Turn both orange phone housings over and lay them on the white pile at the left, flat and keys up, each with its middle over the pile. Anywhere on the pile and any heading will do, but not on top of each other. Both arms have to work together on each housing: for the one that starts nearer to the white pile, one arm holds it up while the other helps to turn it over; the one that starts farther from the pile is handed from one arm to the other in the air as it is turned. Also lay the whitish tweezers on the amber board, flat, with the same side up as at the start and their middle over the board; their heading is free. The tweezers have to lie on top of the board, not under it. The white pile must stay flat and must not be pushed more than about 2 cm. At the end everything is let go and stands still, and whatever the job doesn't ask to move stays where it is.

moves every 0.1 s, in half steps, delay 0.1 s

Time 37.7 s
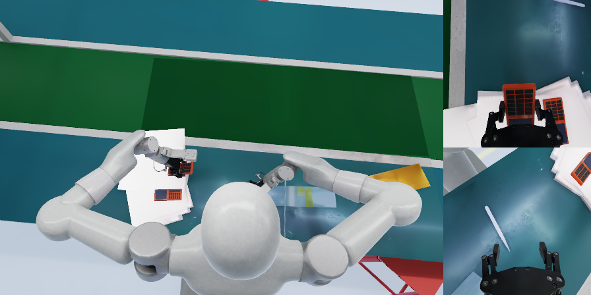C567 R534810321451585480431476568065e627715299 L467805352541591497493500400052e396721293

R495518473517478472480 L448532515503500532490
R495516473517478474495 L454530514501500528490
R494510481510484483500e477506524 L475516510500500516490
R496510481510486483500e476508524 L479514510501500514490
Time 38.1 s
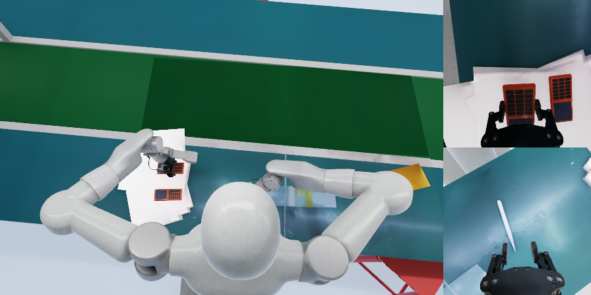C567 R534814317470594485418483554041e622714305 L457811355520598498493500400052e397721297

R496514481512486481500 L473516509502500516490
R492512477510484483500 L477516508501500514490
R496512483510486483500 L481512506501500512490
R498512484510488485500 L485510507501500510490
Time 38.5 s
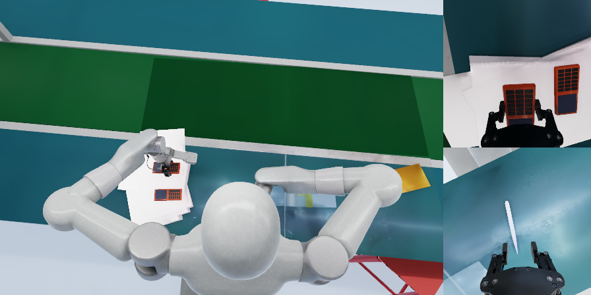C567 R534816314484598491412490546040e616715311 L452815356510600499493500400052e399722299

R495510485507488487500 L487508505501500508490
R497508486507490487500 L489508505501500508490
R497508488507490487500 L489508505499500508490
R497508486507488487500 L489508505499500508490
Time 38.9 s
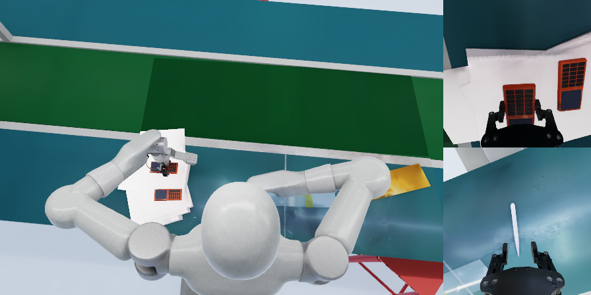C567 R533818311494600496408496539040e609715316 L449817357503600500493500400052e400722301

R497508490507490489500 L489506505501500506490e505488511
R499504492505494494500 L496502502e501488508
L498498504
hold
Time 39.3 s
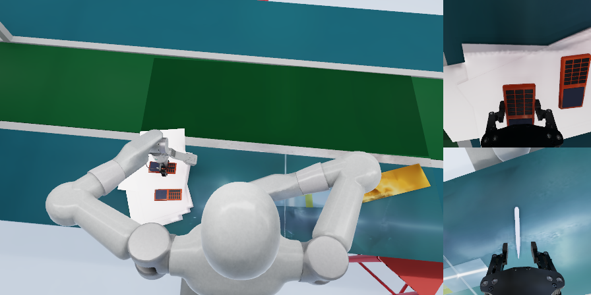C567 R533819310500600500406500534040e603715319 L447818357500600500493500400052e401721302

hold
hold
R502516502500500498478 L500514502
R502532502500500498478 L500528502
R500540500498500500485 L498534496
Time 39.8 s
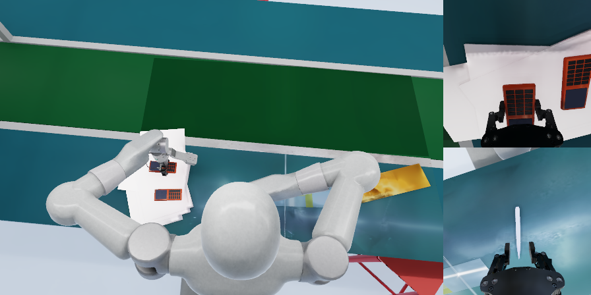C567 R533821310501600501406500534027e603716319 L448819358500600501493501400052e401721303

R500538496 L500532496
R500530496 L500528496
R500524496 L500524496
R500518498 L498516498
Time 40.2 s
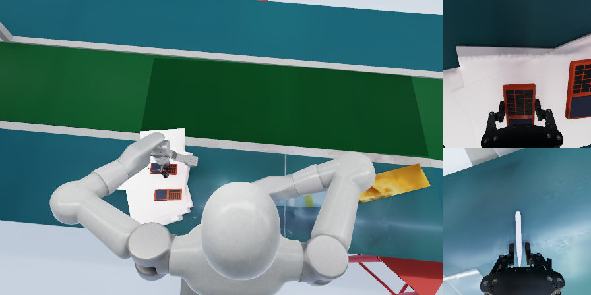C567 R533827310501600500406501534019e601719319 L448825358500600501493501400052e402723303

R500514498 L498512498
R498508498 L498506498
R498506498 L500504498
R498504498500500500493
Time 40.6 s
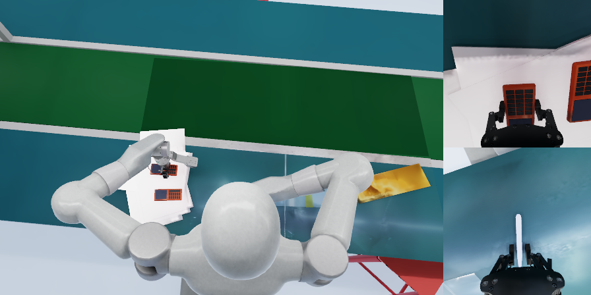C567 R533830310501600500406501534019e601721319 L448826358500600500493500400052e403724304

R500504498500500500494
R500504498500500500484 L498502498500500500518
R500502500500500500487 L498502498500500500518
R500502500500500500493 L498502500500500500515
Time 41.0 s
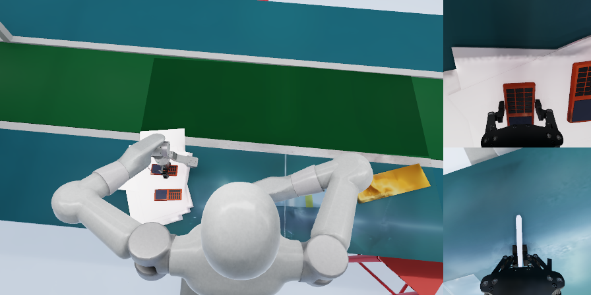C567 R533830310501600500406501534008e600721320 L448827358500600500493500400060e403724304

R500502500500500500493 L500500500
R500502500500500500493
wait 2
R500484500 L500480500
R500468500 L500460500
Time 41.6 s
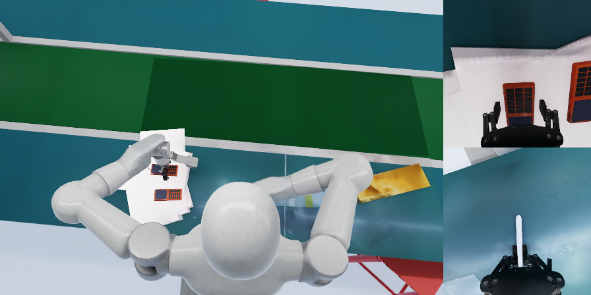C567 R533830310501600500406501534008e600721319 L448826357500600500493500400069e402724304

R500452502 L500434504
R502446502 L499420506
R502452504 L501432508
R502462504 L501450506
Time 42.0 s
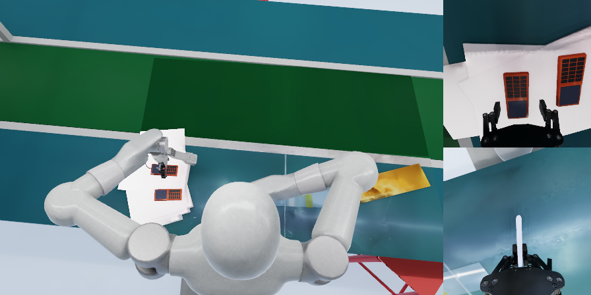C567 R533821310501600500406501534008e602716319 L448814357500600499493499400069e400719302

R500480502 L500472504e498478502
R500492502 L500488504e502484504
hold
hold
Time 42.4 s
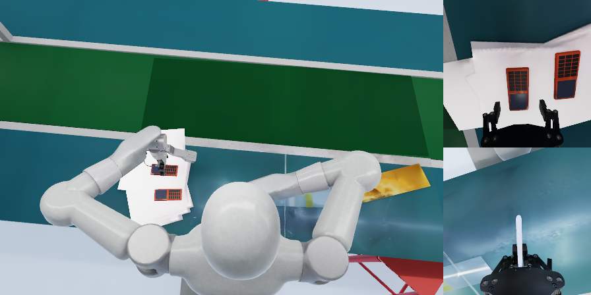C567 R533818310501600500406501534008e604714319 L447809357500600500493500400069e399716301

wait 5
R522500504500502500493
R543502508500506500493
R563504512500508500493
R569502513500508500493
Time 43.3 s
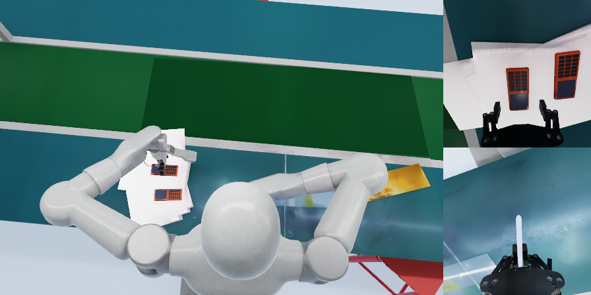C567 R539818311501600500407501536008e608713316 L448809357500600500493500400069e399716301

R571500515502510500493
R571500515502510500492
R571500513500510500493
R571500515500510500493
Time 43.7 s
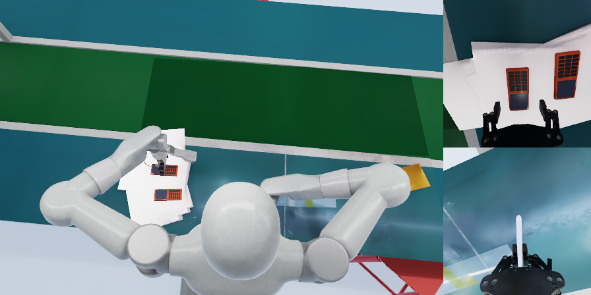C567 R553818313501600500409501541008e620709307 L448809357500600500493500400069e399716301

R571500515502510500493
R571500515502510500493e555504429
R571500513500508500493e552510425
R571504509498510500493
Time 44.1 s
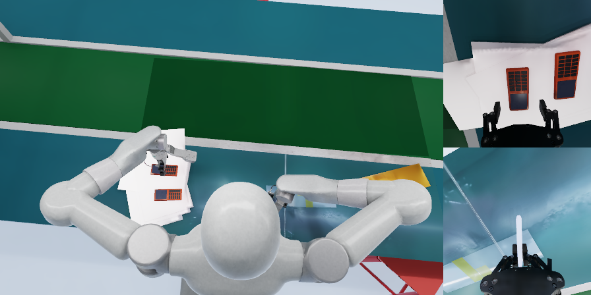C567 R567818316501600500411500546008e630707295 L448809357500600500493500400069e399716301

R573502511500512500493
R573500515502510500493
R573500515502510500493
R571500515500510500493e525512436
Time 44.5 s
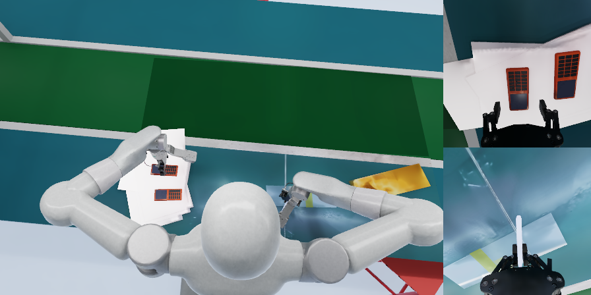C567 R581818318500600500414500551008e637707283 L448809357500600500493500400069e399716301

R573500515500510498493e520514438
R574504507500512500493
R572504507500510500493
R573502511500510498493
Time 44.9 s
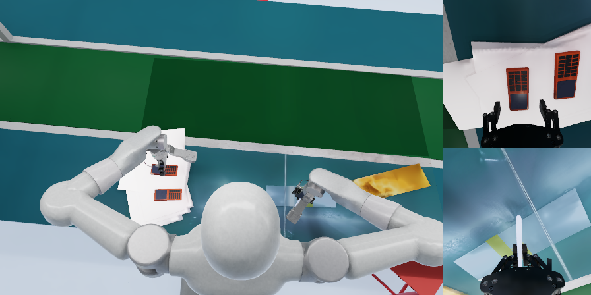C567 R595818321500600500417500557008e641708271 L448809357500600500493500400069e399716301

R573500513500510498493
R573500513500510500493
R573500515502510500493
R571500515502510500493
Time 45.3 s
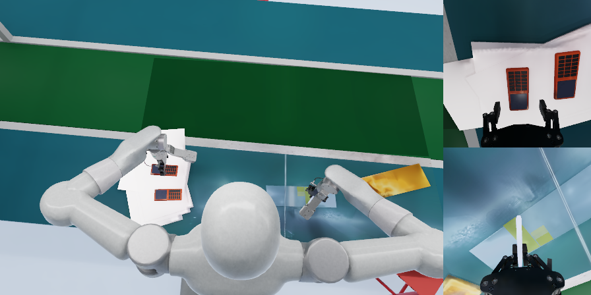C567 R609818323500600499421501562008e642708265 L448809357500600500493500400069e399716301

R571500513500508500493
R573500513500508498493
R573500515502510498493
R571500515502510500493
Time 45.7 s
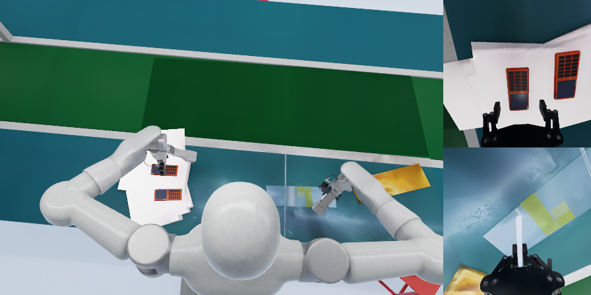C567 R623818325501600500425501566008e642708262 L448809357500600500493500400069e399716301

R571500513500508500493
R571500513500508500493
R571502513500510500492
R569502513500510498492
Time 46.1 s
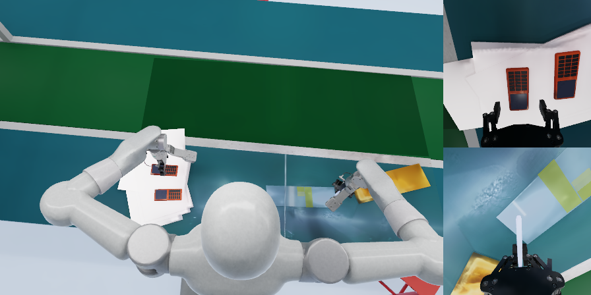C567 R638818328500600500429500571008e642708262 L448809357500600500493500400069e399716301

R569502513500508498493
R569504513500508500493
R569504511500508500492
R567506509498508500493e496514522
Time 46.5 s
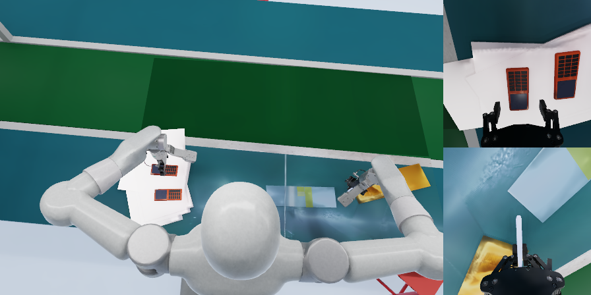C567 R652818331500600501434500575008e642708265 L448809357500600500493500400069e399716301

R569506509498506498492e495516526
R568512503498506500493
R570512507
R569512509
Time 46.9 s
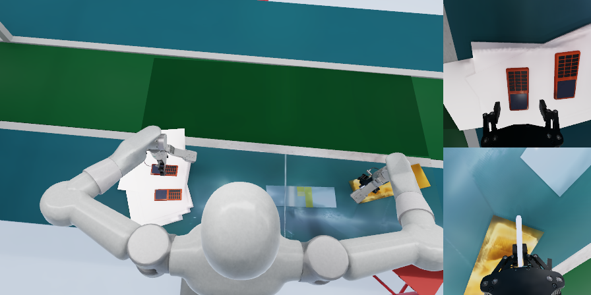C567 R666819334500600501438499578008e641711271 L448809357500600500493500400069e399716301

R563514508
R560516506
R548524505
R538530502
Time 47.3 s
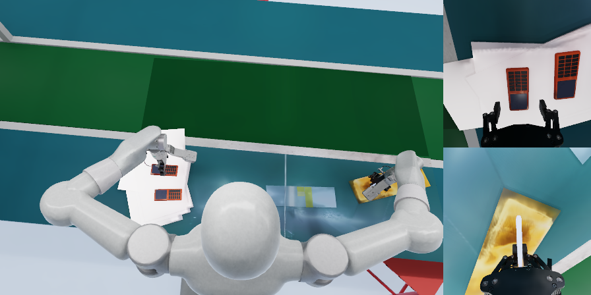C567 R679821336500600501438499578008e637715281 L448809357500600500493500400069e399716301

R522534498
R511534495
R503528494
R500522496
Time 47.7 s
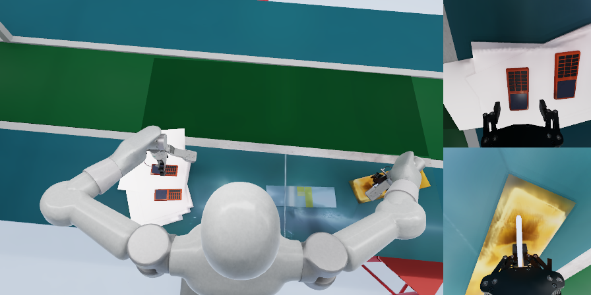C567 R683826337500600501438499578008e633723288 L448809357500600500493500400069e399716301

R498512496
R498506496
R500502498498500498514
R502502498498500498513
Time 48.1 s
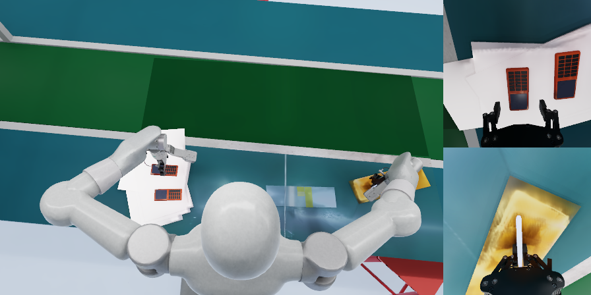C567 R683828336500600500438500578009e631725290 L448809357500600500493500400069e399716301

R500500500500500500510
hold
hold
hold
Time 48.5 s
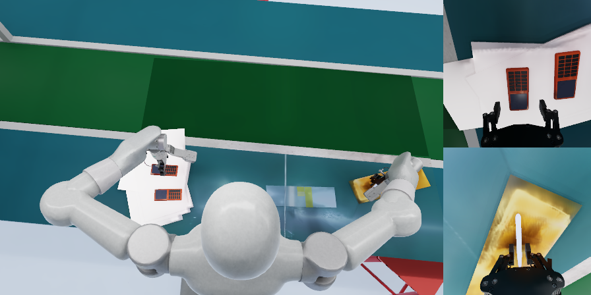C567 R683828336501600500438500578019e632724289 L448809357500600500493500400069e399716301

hold
R500480500
R500460500
R501432506504502500540
R501418508504502500540
R503428510506500501539
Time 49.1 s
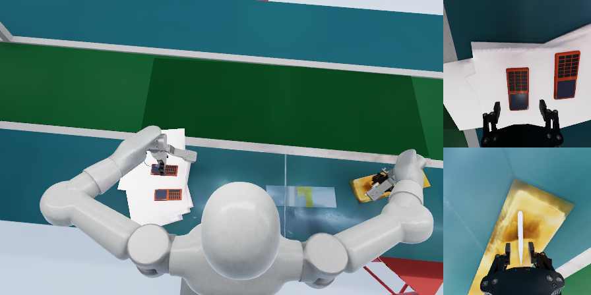C567 R683820335501600498437503578041e635718285 L448809357500600500493500400069e399716301

R501446510504500502520
R502472504502502502509
R499490506
hold
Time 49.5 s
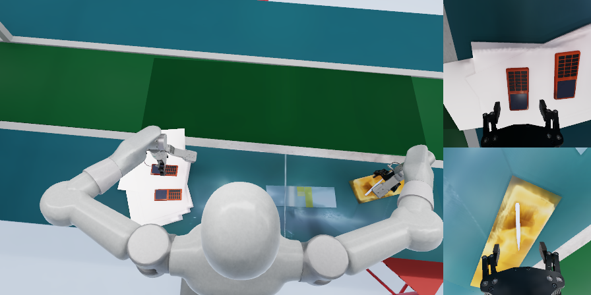C567 R683811336500600499438501578070e638712281 L448809357500600500493500400069e399716301

hold
R502498502
hold
hold
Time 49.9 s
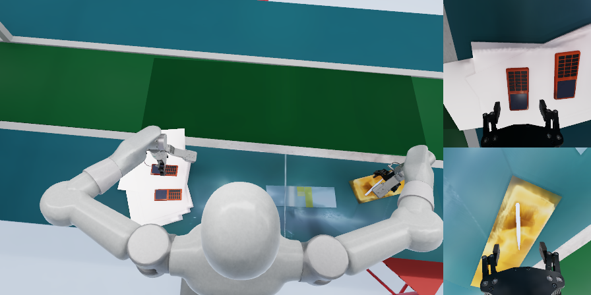C567 R683811336500600499438501578070e638712281 L448809357500600500493500400069e399716301

hold
hold
hold
hold
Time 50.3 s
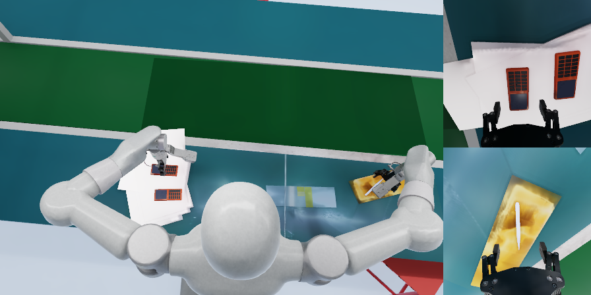C567 R683811336500600500438501578070e638712281 L448809357500600500493500400069e399716301

hold
hold
hold
hold
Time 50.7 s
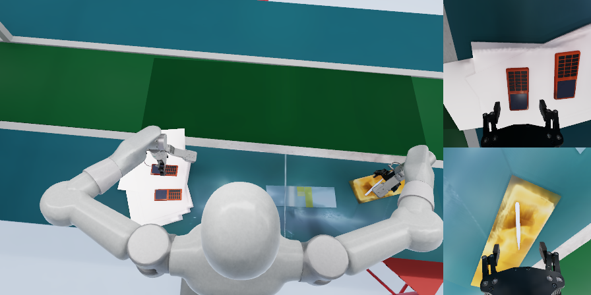C567 R683811336500600500438500578070e638712281 L448809357500600500493500400069e399716301

done
